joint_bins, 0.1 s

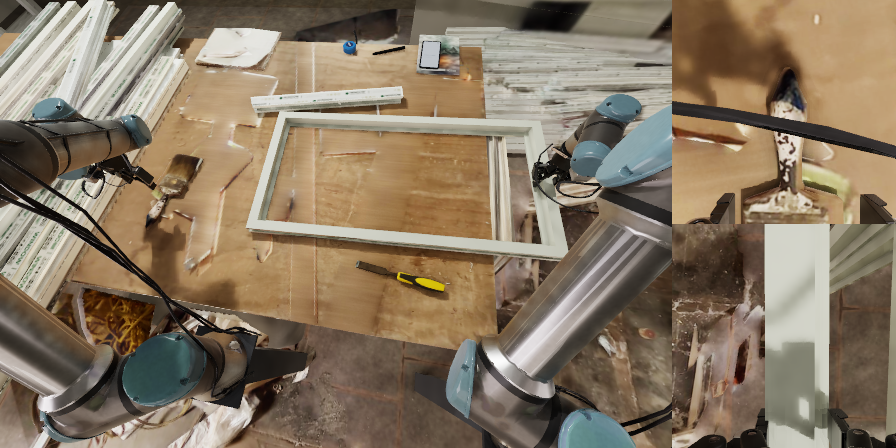R joints 66 -44 88 -134 -91 -26, 679 -517 29, -1 -1 -100, -3 100 -1, 44. L joints 120 -58 98 -130 -90 39, 470 780 114, 0 0 -100, 14 99 0, 87. Camera 73 8 859, 41 14 -90, 16 -98 -8

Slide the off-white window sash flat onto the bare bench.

130 127 129 127 128 130 13 128 128 128 128 128 128 254
